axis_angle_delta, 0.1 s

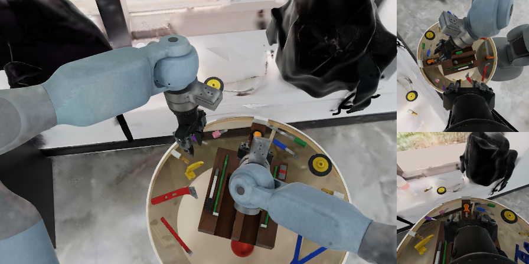R 587 29 168, 64 9 -76, 14 -99 0, 42. L 460 162 302, -15 -21 -97, -98 13 13, 37. Camera 129 17 1232, 37 15 -92, 39 -92 0

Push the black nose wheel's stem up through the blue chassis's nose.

right position: 0.3 0.0 -0.6; rotation: 0.94 0.34 -0.09 0.1; gripper: 4.1
left position: -0.1 0.0 0.0; rotation: 0.46 0.05 -0.89 0.1; gripper: 3.6
